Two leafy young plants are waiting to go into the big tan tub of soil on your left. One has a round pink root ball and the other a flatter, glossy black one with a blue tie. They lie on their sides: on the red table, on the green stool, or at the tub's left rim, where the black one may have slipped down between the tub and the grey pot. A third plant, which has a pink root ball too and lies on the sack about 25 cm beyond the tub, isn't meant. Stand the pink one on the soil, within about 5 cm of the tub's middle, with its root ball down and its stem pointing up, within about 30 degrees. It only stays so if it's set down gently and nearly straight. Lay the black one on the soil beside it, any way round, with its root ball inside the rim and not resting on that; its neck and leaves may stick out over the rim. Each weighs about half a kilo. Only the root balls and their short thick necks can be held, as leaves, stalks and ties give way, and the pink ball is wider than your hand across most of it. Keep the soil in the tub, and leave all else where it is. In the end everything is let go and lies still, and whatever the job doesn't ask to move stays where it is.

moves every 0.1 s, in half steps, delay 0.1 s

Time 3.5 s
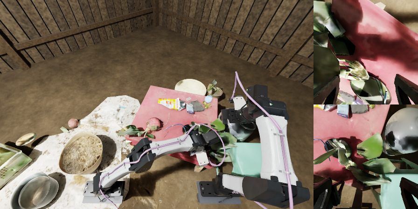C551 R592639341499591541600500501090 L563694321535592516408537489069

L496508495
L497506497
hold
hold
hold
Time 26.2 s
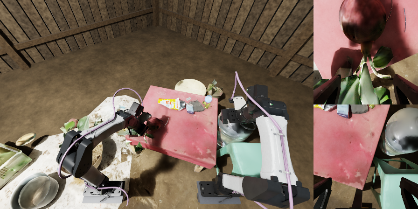C551 R592639341499591541600500501090 L474687355529589535574502433065

L505494511506492495500
L503494505505494496500
L501496502503496497500
hold
hold
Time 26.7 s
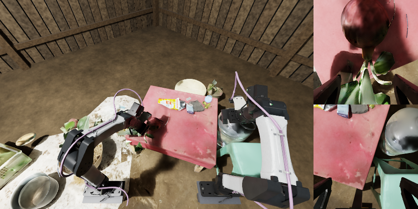C551 R592639341499591541600500501090 L475687356530588537575502434065

L499496498
L500494500
L500492500
L500492500
L500492500
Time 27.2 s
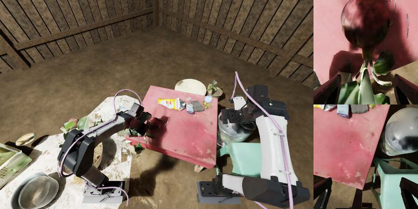C551 R592639341499591541600500501090 L475687356530588537576501435065

L500494500
hold
hold
hold
L507518506
L513534514
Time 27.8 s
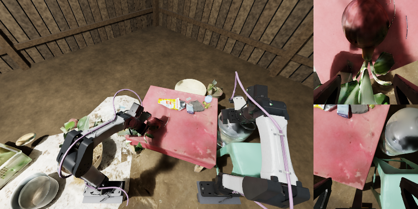C551 R592639341499591541600500501090 L475686356531587538576502435065

L523560522
L530584528
L528588527
L524576524
L520552524
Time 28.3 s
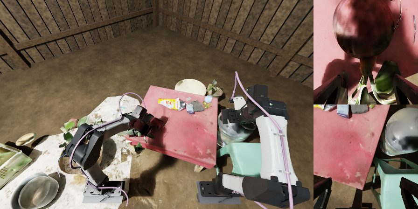C551 R592639341499591541600500501090 L478697359531588537576501435065

L518542520
L513532514
L508526507
L505520502
L504518500
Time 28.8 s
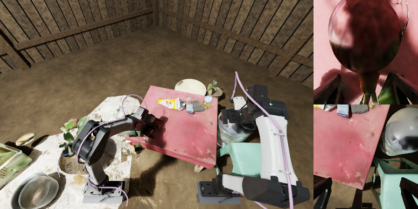C551 R592639341499591541600500501090 L480701362532586539576502435065

L502520499
L501518497
L502510499
L502502499
hold
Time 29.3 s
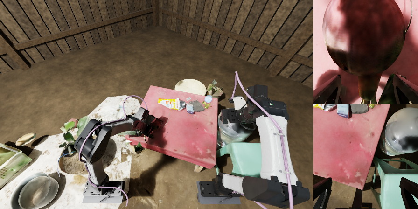C551 R592639341499591541600500501090 L480704362531587538576501435065

L501498502500502500460
L499498503500500500460
L501498502500500500460
L499498503501500502473
L499498503501500502476
